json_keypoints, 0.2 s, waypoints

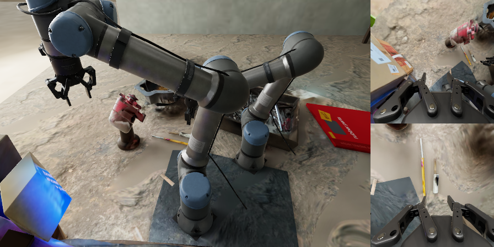R 353 -138 141, 4 2 -100, 40 -92 -1, 60. L 372 387 514, 16 -4 -99, -10 -99 2, 61. Camera -307 589 892, 55 -56 -62, -72 -69 -1
{"right": {"points": [348.9, -140.3, 260.9, 337.1, -100.8, 141.3, 369.4, -174.4, 140.8]}, "left": {"points": [352.2, 391.8, 632.3, 368.0, 346.7, 515.0, 375.9, 427.6, 513.1]}}

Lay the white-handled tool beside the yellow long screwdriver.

{"right": {"points": [330.1, -140.0, 310.6, 319.3, -100.1, 191.1, 351.4, -173.3, 190.5]}, "left": {"points": [352.3, 391.9, 632.4, 367.9, 346.6, 515.0, 376.0, 427.8, 513.1]}}
